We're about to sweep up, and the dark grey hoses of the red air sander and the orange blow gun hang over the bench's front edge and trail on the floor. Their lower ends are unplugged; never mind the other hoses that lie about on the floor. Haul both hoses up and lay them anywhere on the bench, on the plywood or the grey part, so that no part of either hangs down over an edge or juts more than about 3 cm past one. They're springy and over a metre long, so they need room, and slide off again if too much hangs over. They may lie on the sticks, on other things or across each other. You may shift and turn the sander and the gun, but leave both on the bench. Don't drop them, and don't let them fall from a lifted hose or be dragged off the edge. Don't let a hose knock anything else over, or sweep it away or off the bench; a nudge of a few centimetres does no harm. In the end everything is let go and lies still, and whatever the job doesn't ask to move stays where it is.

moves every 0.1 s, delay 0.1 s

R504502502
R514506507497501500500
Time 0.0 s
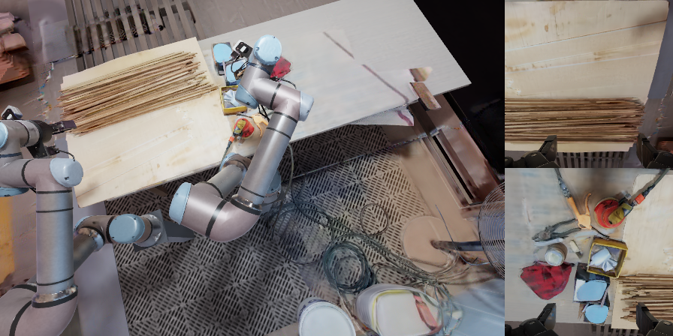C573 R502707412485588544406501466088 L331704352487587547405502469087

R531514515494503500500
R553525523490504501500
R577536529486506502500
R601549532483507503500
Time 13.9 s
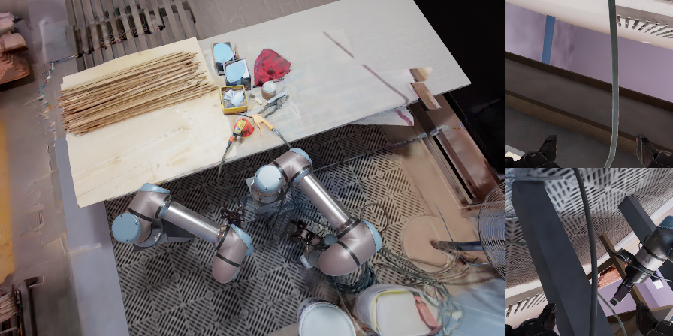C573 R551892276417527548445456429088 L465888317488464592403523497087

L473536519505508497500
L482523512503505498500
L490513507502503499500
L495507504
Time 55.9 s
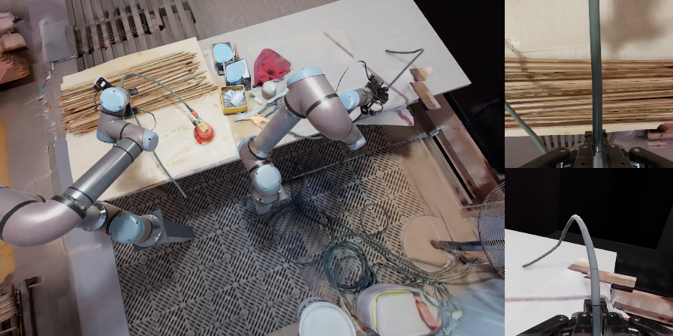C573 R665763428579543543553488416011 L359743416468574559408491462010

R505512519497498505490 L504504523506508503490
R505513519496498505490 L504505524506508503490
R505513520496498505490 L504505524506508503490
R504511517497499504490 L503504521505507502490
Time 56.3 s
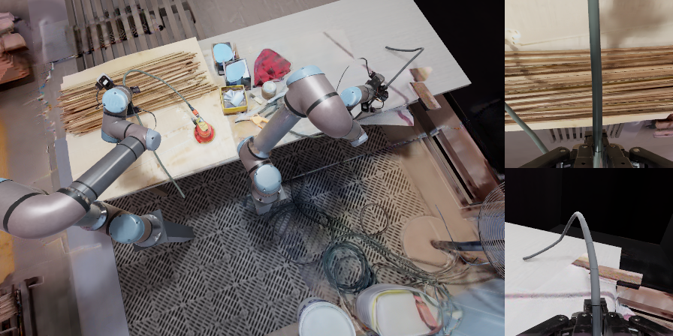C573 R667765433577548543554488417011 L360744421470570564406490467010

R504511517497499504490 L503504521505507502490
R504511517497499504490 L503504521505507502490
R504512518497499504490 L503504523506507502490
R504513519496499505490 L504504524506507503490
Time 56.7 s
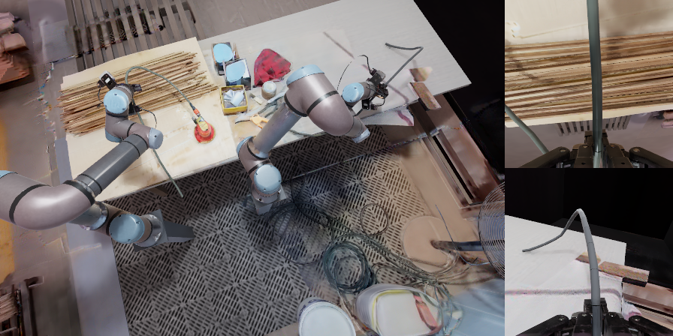C573 R668768437575551542555487418011 L361746426473567569404490472010

R505513519496498505490 L504504525506508503490
R505513520496498505490 L504503525506508503490
R504511517497498504490 L503503522505507502490
R504511517497499504490 L503503522505507502490
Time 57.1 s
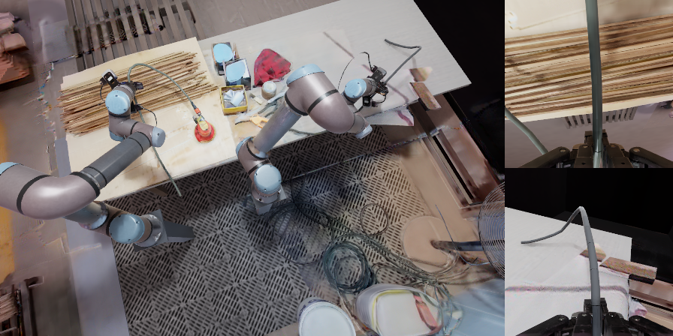C573 R669771441572555542557487419011 L362747432476563574403489478010

R504512517497499504490 L503503522505507502490
R504512518497499505490 L504503523506508502490
R504513519496499505490 L504503524506508503490
R505513519496499505490 L504504524506508503490
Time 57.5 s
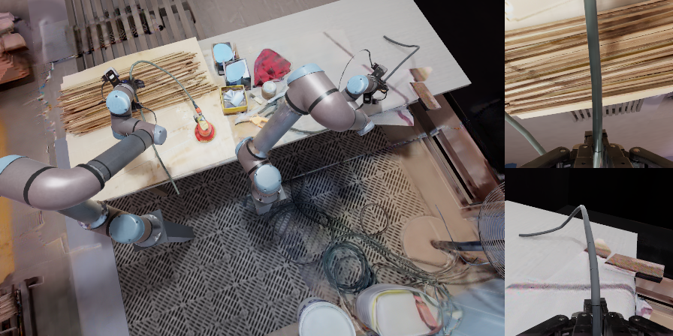C573 R670774445570559541558487420011 L363748437480560578402488484010

R505513519496498505490 L504504525506508503490
R504512517497499504490 L503504522505508502490
R504512517497498504490 L503504522504508502490
R504512517497499505490 L503505522503508503490
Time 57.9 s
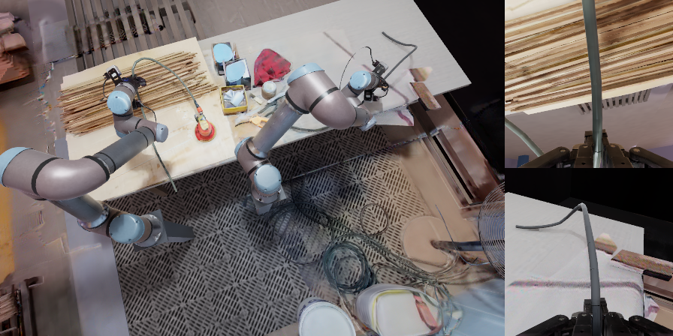C573 R671776450567563540560487421011 L364749443484556581401486490010

R504512518496498505490 L503505523503509503490
R505513519496499505490 L503506524503509503490
R505513519496499505490 L502506524503509503490
R505513520496499505490 L502506524503509503490
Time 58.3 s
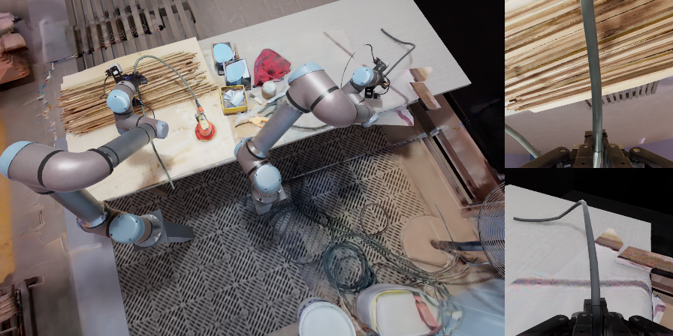C573 R672779454564567539561487422011 L364751448489554584401484497010

R504512518497499504490 L502506522502508503490
R504512518497498505490 L501507521501509503490
R504512518497498505490 L501509521499510503490
R504512518496498505490 L500510521497510504490
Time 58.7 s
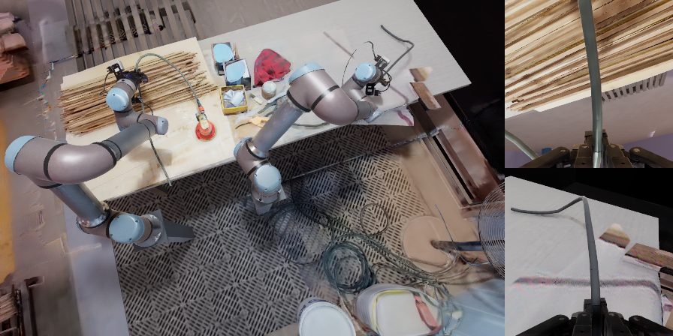C573 R673782458561570538562487423011 L365752453493552585402482504010

R504513519496498505490 L500511521496511504490
R504513519496498505490 L500513521496511505490
R504511516497499504490 L499510517497509504490
R504511516497499504490 L498512516495509504490
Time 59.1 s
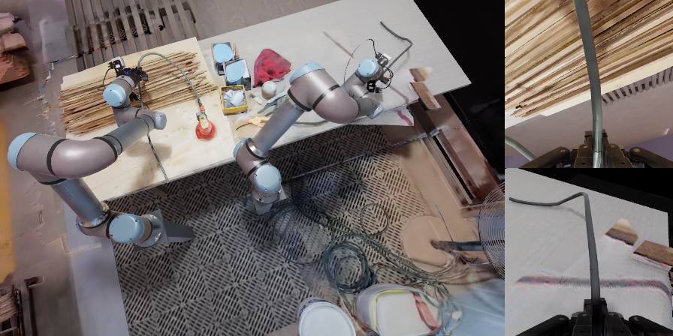C573 R674785463557574536564488424011 L365755458499555584403478513010

R504511516497499504490 L497514515492509504490
R504512517497499504490 L497516515490510505490
R504511516497499504490 L496515514490510505490
R504512517497499504490 L496517514488511505490
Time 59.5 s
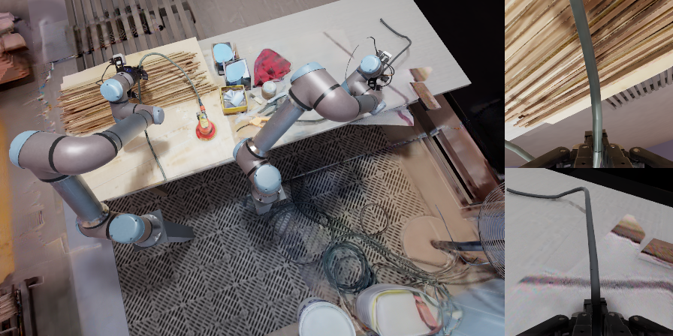C573 R675787466554576535565488425011 L365759462503560580406476522010

R504512517496499505490 L495518513487511506490
R504512518496499505490 L494519513486511506490
R503510515497499504490 L495516510488509505490
R503511516497499504490 L495516510487509505490
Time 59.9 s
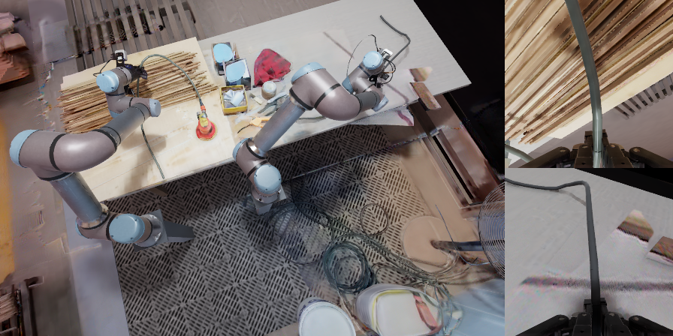C573 R677790470551579533566488426011 L364763465507569572409474533010

R503511516497499504490 L495517510487510505490
R504512517497498504490 L494518510485510506490
R503510514497499504490 L495515508488509505490
R503510515497499504490 L494515508487509505490
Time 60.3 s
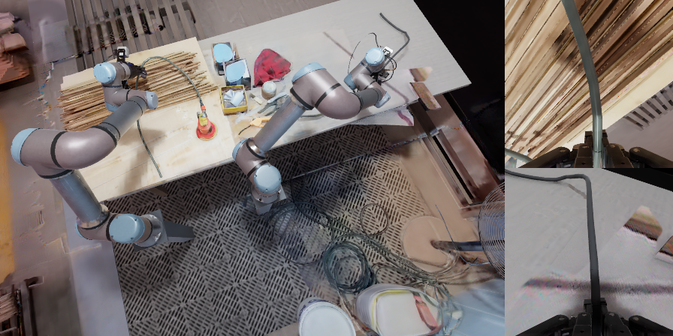C573 R677792474548582532567489427011 L362767467509577563413474543010

R503511515497499504490 L494516508487509505490
R504512517497498504490 L494518509485510506490
R503510514497499503490 L495515508488508505490
R503510514497499504490 L495516508487509505490
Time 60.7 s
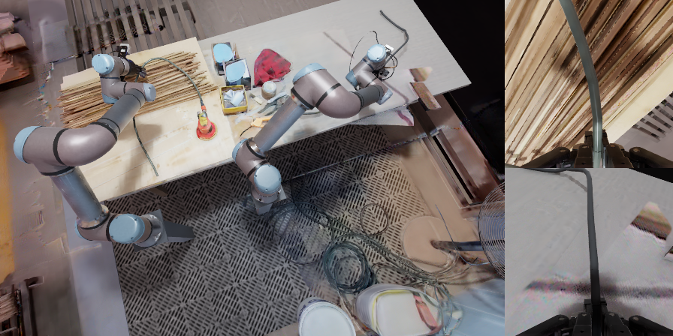C573 R678795478545584530568489428011 L361771469510584554418476552010

R503511515497499504490 L494517509487509505490
R504511517497499504490 L494518509485510506490
R503510514497499504490 L495515508488508505490
R503510514497499504490 L495515508488509505490
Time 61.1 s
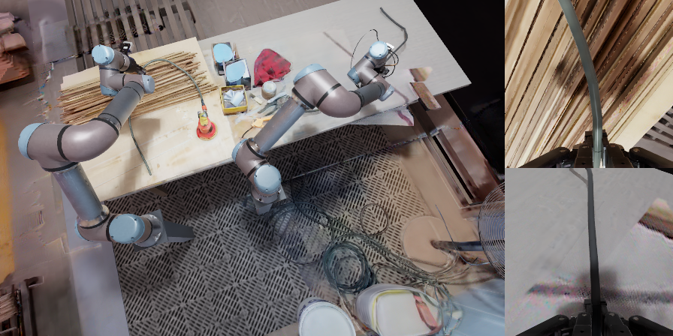C573 R679797481542586528569490429011 L360775471509590543424478561010

R503510514497499504490 L495515507488509505490
R503510514497499504490 L494516508487509505490
R503510514497499503490 L495515507488508505490
R503509513498499503490 L495515507488508505490
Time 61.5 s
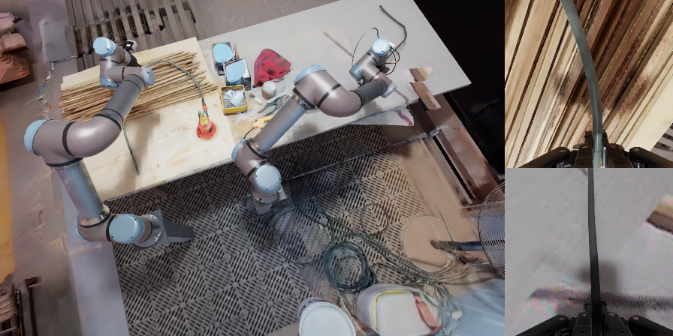C573 R680799484539588527570490430011 L359779473508594533429482568010

R503509512498499503490 L495514507489507504490
R502508511498499503490 L495513506490507504490
R502508511498499503490 L495512506491506503490
R501507510498499503490 L496511505491506503490
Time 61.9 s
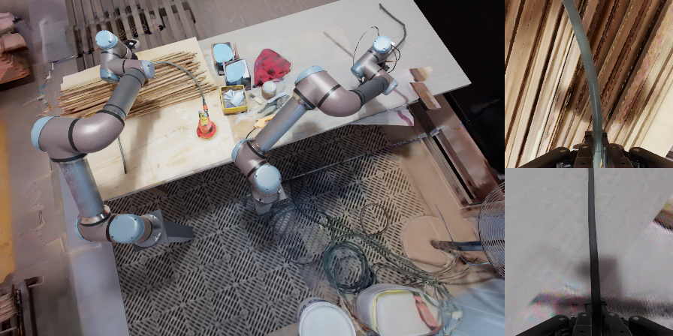C573 R681801487537589525571491430011 L358782474506597525434486574010

R501507509498499502490 L496510505492505503490
R501506508 L497508504493504503490
R501506507499499502490 L497507504494504502490
R501505506 L498507503495504502490
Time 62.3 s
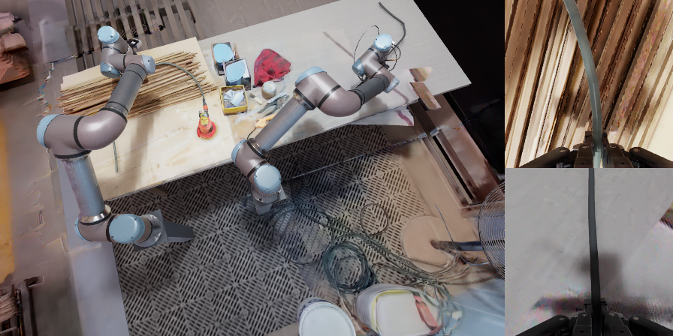C573 R681802489535590524572491431011 L357784475505598518437489577010

R501505506 L498506503495504502490
R501504506499499502490 L498506503496503502490
R501504505 L498506503496503502490
R501504505 L498505503496502502490
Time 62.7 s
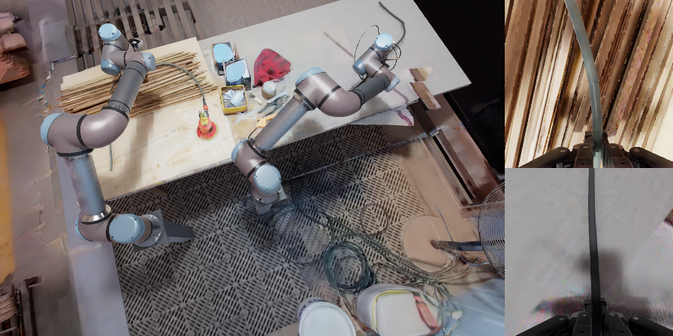C573 R682803491534591524572491431011 L356785476504599514440491579010

R500504504 L499505502496502501490
R500504504 L499505502497502501490
R500504504499500501490 L499504502497502501490
R500504504 L499504502497502501490
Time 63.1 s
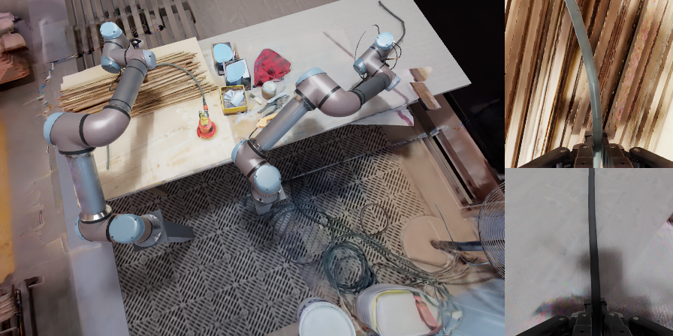C573 R682803491533591524572492431011 L356786476503599511441492580010

R500503504 L499504502497502501490
R500503504 L499504502497502501490
R501503504499500501490 L499505502497502501490
R501503503 L499505502497502501490
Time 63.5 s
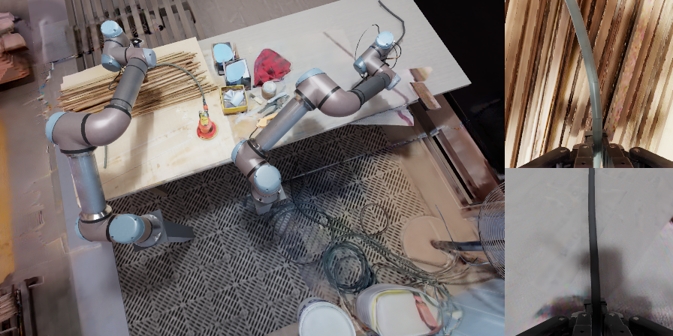C573 R682804492533592523572492431011 L356787477502600509442494582010

R501504503 L499506502497502502490
R500504503 L499507501497502501490
R500503502 L500507501497502501490
R500502502 L500506500
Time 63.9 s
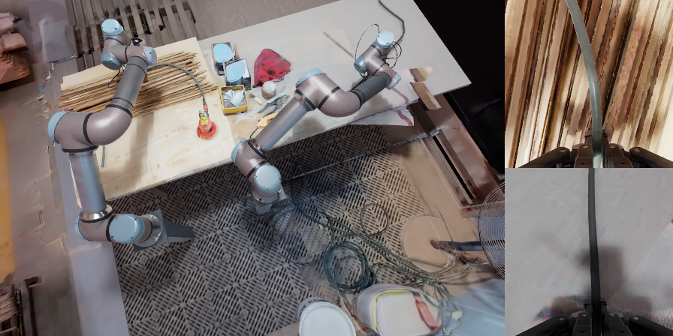C573 R682804493532592523572492432011 L355787478501600507444495583010

R500502501 L500506499
L500506499
L500506499
L500506499
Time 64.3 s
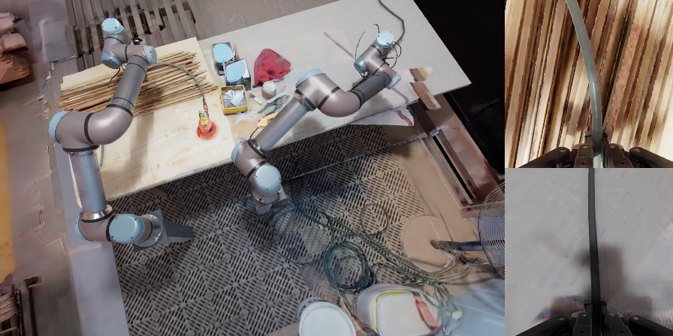C573 R682805493532592523572492432011 L355787478501600507444495583010

L500506499
L500506499
L500506499
L500506499
L500506499
L500506499
L500506499
R500500500500499501525 L500501499499500500525
R500500500500499501525 L500497498499500500525
R499494499500499501525 L500491498499500500525
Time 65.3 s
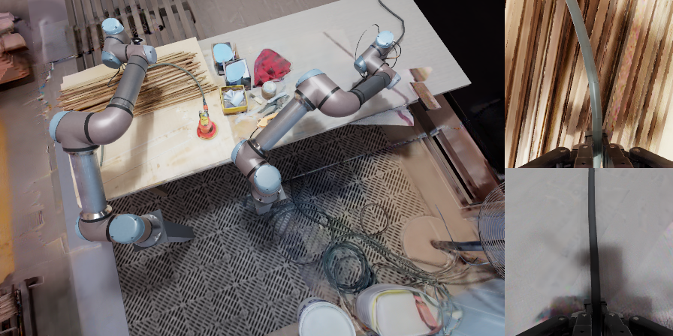C573 R682805493532592522573492432011 L355787478501600506444495583010

R498488498500500500525 L500485498499500500525
R497483498500500500523 L500480499500500500522
R497477497500500500507 L500475500501500500506
R496474497 L500473500
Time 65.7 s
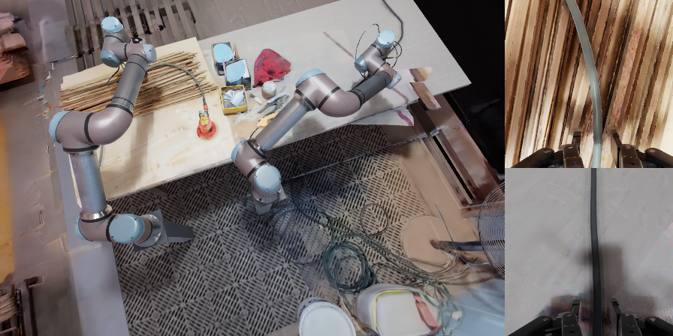C573 R682803493531592523573492432036 L355784477501600505445496583035

R496475497 L500473500
R496474497 L500473500
R496474498 L500473500
R496474498 L500473500
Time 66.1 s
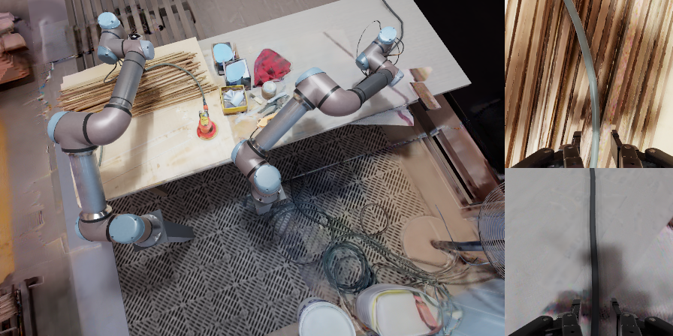C573 R681797492531593522573492432035 L355778477501600506444496583035

R497474498 L500473499
R497473498 L500473499
R497474498 L500473499
R497474498 L500473500
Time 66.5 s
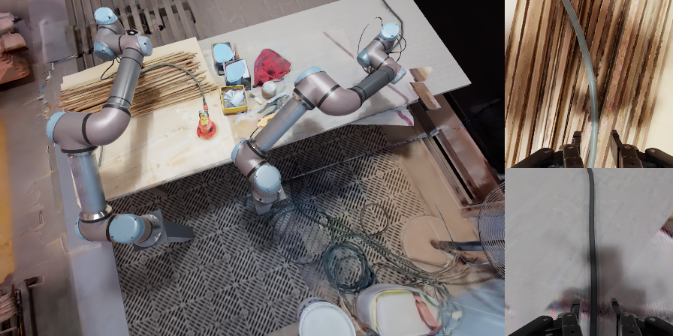C573 R680792492531593522573492432035 L355772477501600506444496583035

R497474498 L500473500
R497473499 L500473500
R497472499 L500472500
R497472499 L500472500
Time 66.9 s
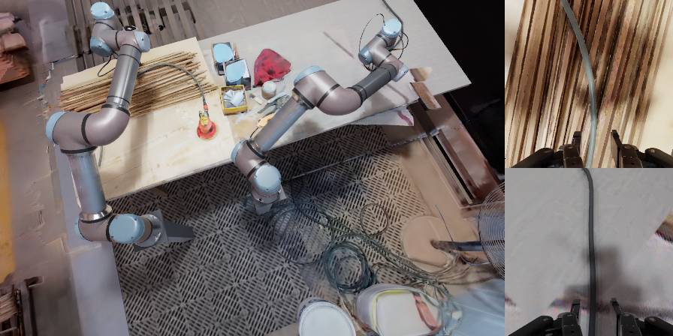C573 R679786491530593522573492432035 L355767477501600506444496583035

R497473499 L500473500
R498479499 L500479500
R499484500 L500486500
R499490500 L500491500
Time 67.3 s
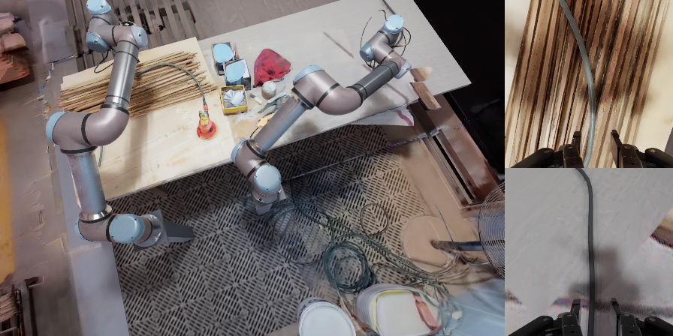C573 R679781491530593522573492432035 L355761477501600506444495583035

R500493500 L500495500
R500495501 L500497500
R500495501 L500498500
R500496501
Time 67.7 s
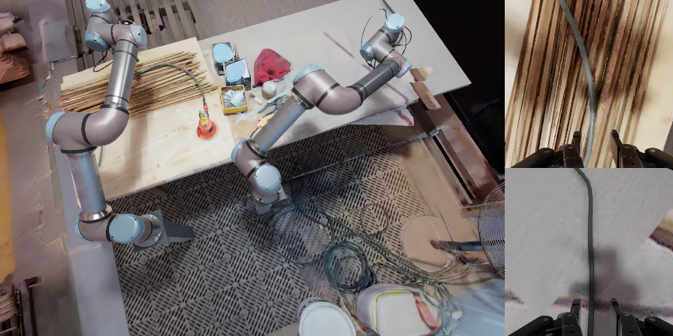C573 R679780491531593522573492432035 L355760477501600506444495583035

R500497501
hold
hold
hold
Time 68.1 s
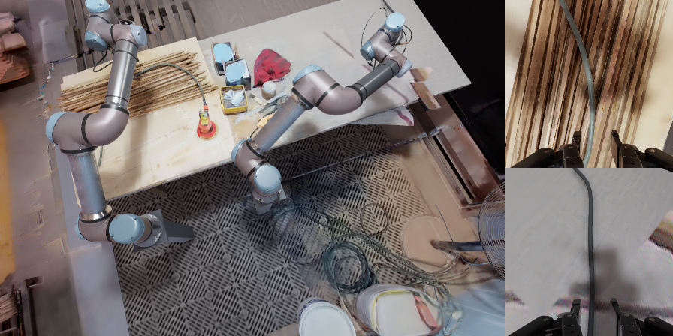C573 R679779491531592523573492432035 L355760477501600506444495583035

hold
hold
hold
hold
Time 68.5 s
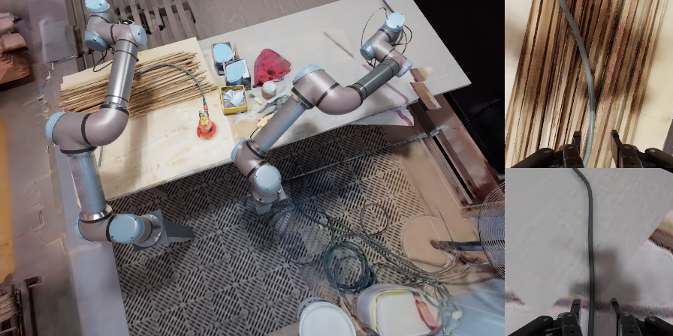C573 R679779491531592523573492432035 L355760477501600506444495583035

hold
hold
hold
hold
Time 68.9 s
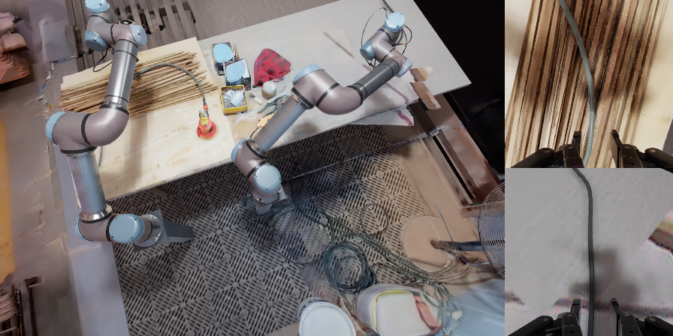C573 R679779491531592523573492432035 L355760477501600506444495583035

hold
hold
hold
hold
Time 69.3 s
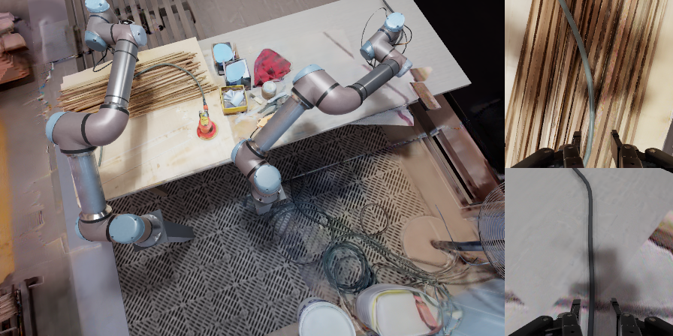C573 R679779491531592523573492432035 L355760477501600506444495583035

done
